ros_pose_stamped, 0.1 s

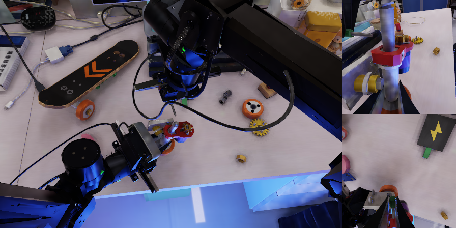R 371 -15 147, 12 20 -97, 24 -96 -17, 8. L 311 8 73, 47 -85 -21, -88 -44 -19, 18. Camera 77 17 605, 49 -5 -87, -11 -99 0
right_pose: {position: {x: 0.3709, y: -0.0153, z: 0.1471}, orientation: {x: -0.987, y: -0.113, z: -0.069, w: 0.092}}
right_gripper: {position: 0.0080}
left_pose: {position: {x: 0.3114, y: 0.0080, z: 0.0730}, orientation: {x: 0.629, y: -0.461, z: 0.569, w: 0.263}}
left_gripper: {position: 0.0179}

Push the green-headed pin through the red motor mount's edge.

right_pose: {position: {x: 0.3698, y: -0.0098, z: 0.1489}, orientation: {x: -0.986, y: -0.111, z: -0.077, w: 0.101}}
right_gripper: {position: 0.0000}
left_pose: {position: {x: 0.3162, y: 0.0030, z: 0.0765}, orientation: {x: 0.629, y: -0.449, z: 0.580, w: 0.258}}
left_gripper: {position: 0.0000}
